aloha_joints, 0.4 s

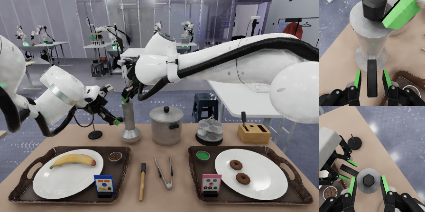R joints 13 36 35 -75 -9 140 -17, 639 150 243, 31 57 -76, 87 -49 -1, 51. L joints -38 3 26 -125 -55 144 88, 605 215 139, 34 -54 -77, -84 -54 0, 45. Camera -102 -24 555, 90 3 -43, 3 -100 -2
[-0.657, 0.048, 0.460, -2.185, -0.963, 2.507, 1.541, 0.51, 0.235, 0.623, 0.612, -1.302, -0.164, 2.451, -0.304, 0.57]

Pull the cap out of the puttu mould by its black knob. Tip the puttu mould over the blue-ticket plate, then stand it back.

[-0.656, 0.052, 0.460, -2.182, -0.960, 2.502, 1.534, 0.06, 0.255, 0.641, 0.597, -1.278, -0.179, 2.449, -0.300, 0.12]
